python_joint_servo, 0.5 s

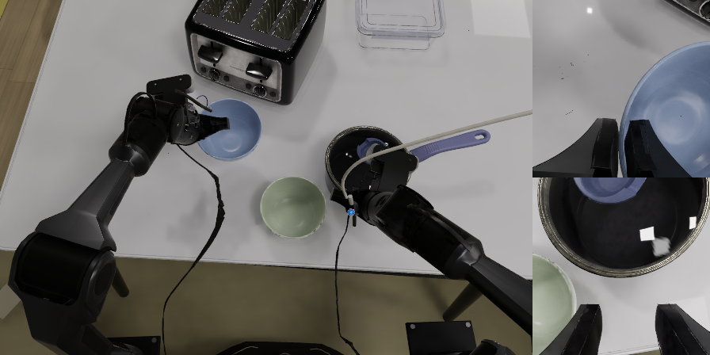R joints 37 82 -56 -20 52 66, 273 -138 145, 40 0 -91, -24 -97 -10, 34. L joints -19 102 -78 0 45 -21, 422 187 133, 41 -10 -90, 8 -99 15, 3. Camera -13 32 903, 40 2 -91, 2 -100 -1
right.servo_j([0.638, 1.429, -0.975, -0.350, 0.899, 1.159])
right.gripper.move(0.034)
left.servo_j([-0.323, 1.786, -1.355, -0.006, 0.779, -0.372])
left.gripper.move(0.003)

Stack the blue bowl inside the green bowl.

right.servo_j([0.638, 1.429, -0.975, -0.350, 0.898, 1.159])
left.servo_j([-0.468, 1.686, -1.242, -0.026, 0.773, -0.313])
left.gripper.move(0.000)
